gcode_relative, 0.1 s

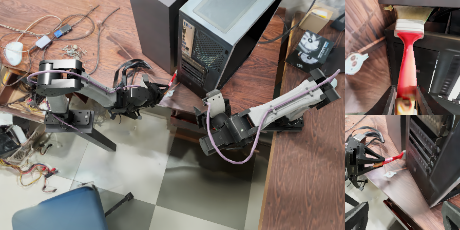R -5 -117 222, 77 39 -51, 46 -89 0, 74. L 121 35 79, 56 -73 -40, 30 -27 92, 20. Camera -287 -6 979, 30 1 -95, 1 -100 -1

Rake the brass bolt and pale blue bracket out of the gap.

T1 G91 G1 X0.0 Y0.0 Z0.0 A0.0 B0.0 C0.0 S75.2
T2 G91 G1 X-2.1 Y1.4 Z-0.1 A0.0 B0.0 C0.0 S0.0
